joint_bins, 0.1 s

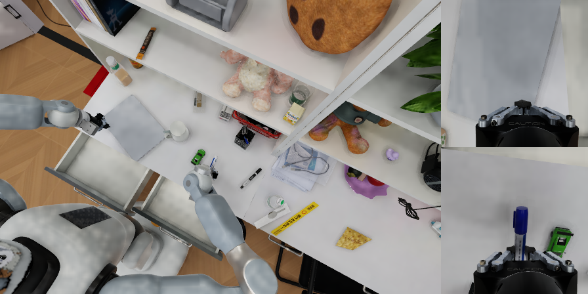R joints 4 33 -68 114 -55 26 -57, 444 -189 63, 34 5 -94, -13 99 0, 18. L joints 117 28 -43 -116 -27 26 27, 378 342 75, 21 0 -98, -97 9 -21, 0. Camera 317 -306 1167, 21 11 -97, 49 -87 0

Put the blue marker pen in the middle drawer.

126 121 126 136 124 125 128 0 128 128 128 128 128 128 128 0
